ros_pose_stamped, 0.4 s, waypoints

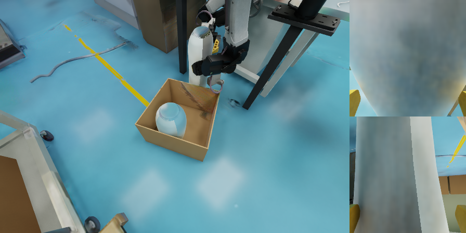R -194 -19 368, 30 78 -55, -93 38 4, 94. L -112 43 375, -91 -35 -24, -35 94 -2, 94. Camera -707 -315 870, 34 37 -87, 65 -76 -7
right_pose: {position: {x: -0.1940, y: -0.0186, z: 0.3685}, orientation: {x: -0.482, y: 0.735, z: 0.281, w: 0.385}}
right_gripper: {position: 0.0940}
left_pose: {position: {x: -0.1116, y: 0.0426, z: 0.3752}, orientation: {x: 0.135, y: -0.774, z: 0.119, w: 0.607}}
left_gripper: {position: 0.0940}

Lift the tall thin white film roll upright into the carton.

right_pose: {position: {x: -0.1700, y: -0.0190, z: 0.3645}, orientation: {x: -0.485, y: 0.724, z: 0.263, w: 0.413}}
left_pose: {position: {x: -0.1107, y: 0.0355, z: 0.3692}, orientation: {x: 0.150, y: -0.780, z: 0.118, w: 0.597}}
